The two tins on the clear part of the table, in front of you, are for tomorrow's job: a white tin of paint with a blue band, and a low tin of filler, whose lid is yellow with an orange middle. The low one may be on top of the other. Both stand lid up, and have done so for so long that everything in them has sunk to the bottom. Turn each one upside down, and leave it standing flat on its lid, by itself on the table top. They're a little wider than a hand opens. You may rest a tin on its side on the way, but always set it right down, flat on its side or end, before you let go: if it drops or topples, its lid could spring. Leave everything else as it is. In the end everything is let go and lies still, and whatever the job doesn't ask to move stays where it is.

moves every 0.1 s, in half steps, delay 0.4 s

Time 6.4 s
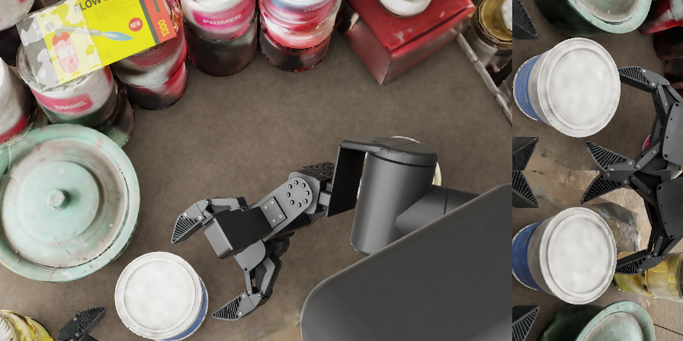C575 R477761282435566463450500587100e598694279 L467762270537567564586500449098e469674160

R496492500502502501490e503496512 L511492500501500498491
R494486499502502501491e503496512 L511486500499500497491
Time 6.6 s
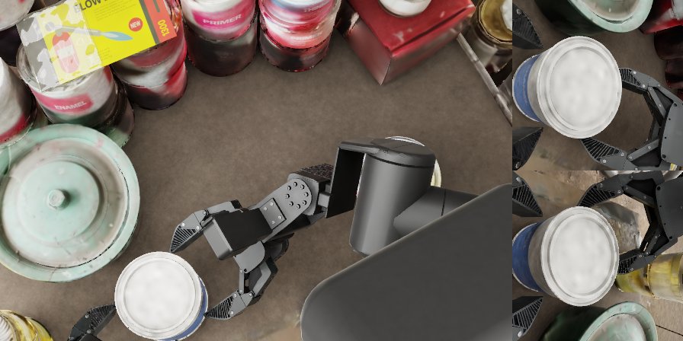C575 R477762282436566462450501587084e598694279 L466762271537567564586501450083e469674161

R494470499 L512472503
R491456500 L511458505
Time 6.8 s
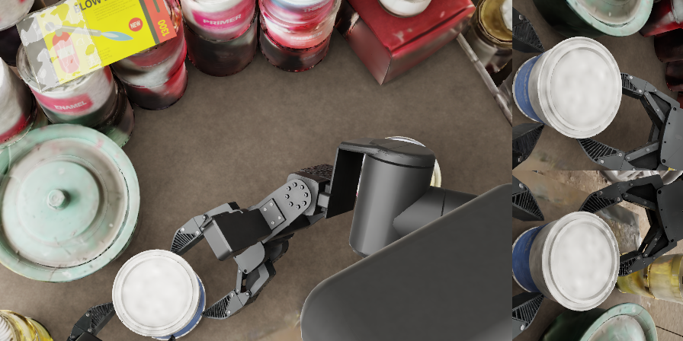C575 R477762282436567463451501587084e598694280 L466762271536568564587501450083e469674161

R491444500 L511446505
R491438500 L511438505
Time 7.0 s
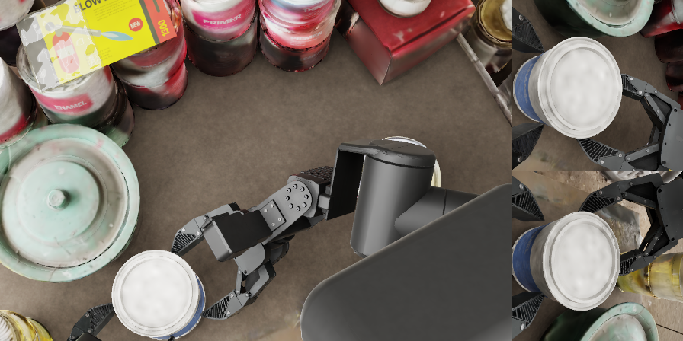C575 R477762281436567463451501587083e599694280 L466762271536568564587500450082e469674160

R491456500 L510458507
R491478500 L510480507
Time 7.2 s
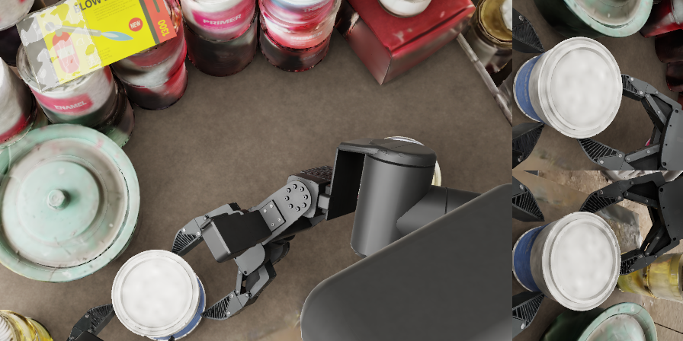C575 R477759282436568464451501587083e600693281 L466759271536569563587500451082e469673159

R492490499 L512492503
R492490499 L512492503
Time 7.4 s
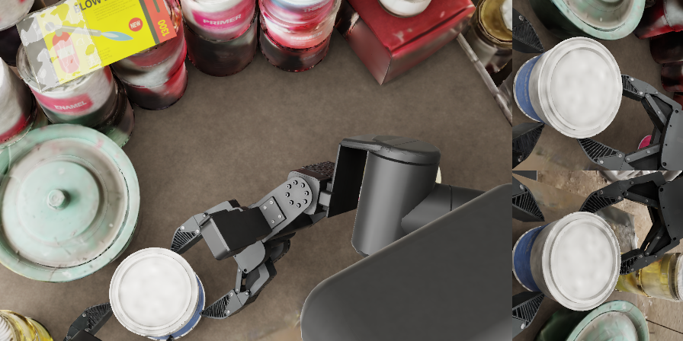C575 R477754281436568463451501587083e600693281 L466753270536569563587500451082e469671158

R492490499 L512492503
R494490499 L512492503
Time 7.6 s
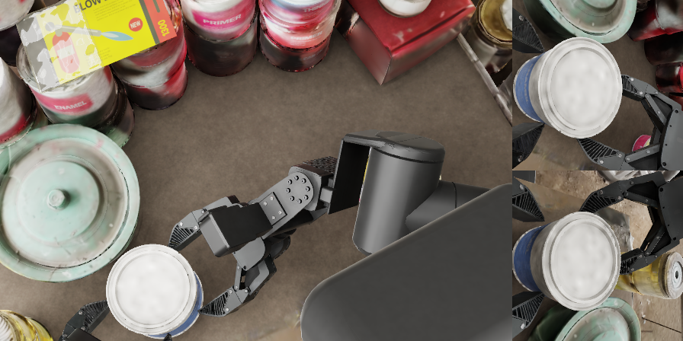C575 R477752282436568464451501587083e601693282 L466752271536568564587501451082e469670157

R494490499 L512492503
R492490499 L512492503
R492492499 L512492503
R492492499 L511494505
R492492499 L511494505
R492492499 L512494503
R494492499 L512494503
R492458499491500500490 L512458503500502489490
R493422497481500498490 L511424505498502480490
R487406501473500497490 L509408510497500472490
R487410501467502495490 L509414508493498466490
R487422501466504494490 L509428508492496464490
